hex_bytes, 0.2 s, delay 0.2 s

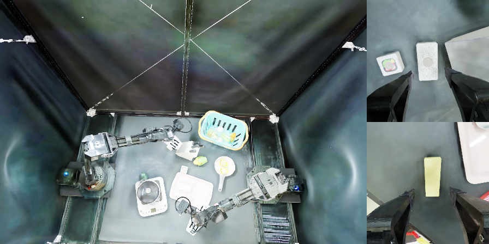R 104 1204 18, -1 100 -1, 59 1 81, 47. L -40 1196 432, 16 97 19, 79 -1 -61, 45. Camera 1258, 2 90 43, 100 -3 0

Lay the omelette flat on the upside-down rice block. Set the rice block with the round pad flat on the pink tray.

8007FE85D8008008004087D47FC8938008008004A3
